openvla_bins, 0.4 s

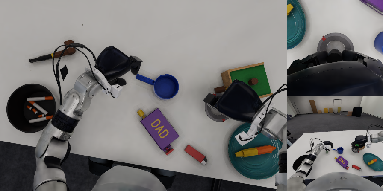R 211 32 625, 1 18 98, -91 -40 8, 23, tips -19 64 119, -20 103 119, -53 46 56. L -44 -57 702, 31 27 91, 76 -65 -6, 29, tips 8 65 124, 13 109 122, 51 52 62. Camera 751, 0 -10 -99

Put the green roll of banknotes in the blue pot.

128 128 128 128 128 128 0 128 128 128 128 128 128 128 128 128 115 129 128 160 113 173 98 128 128 128 128 128 128 128 128 128
